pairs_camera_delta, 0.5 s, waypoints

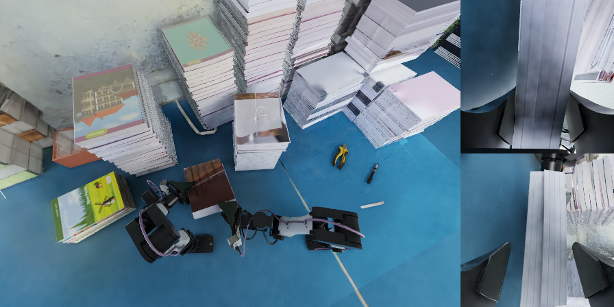R -35 251 789, -97 -4 22, -12 -72 -68, 87. L -177 166 877, 60 -54 59, -7 -77 -64, 59. Camera 921, -2 -45 -89

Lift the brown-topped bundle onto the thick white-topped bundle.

R: position x=+3 y=-5 z=+4 rotation rx=-0.5 ry=+0.2 rz=+1.5 grip=-1 | L: position x=+4 y=+3 z=-1 rotation rx=-0.5 ry=+1.5 rz=-0.4 grip=-37
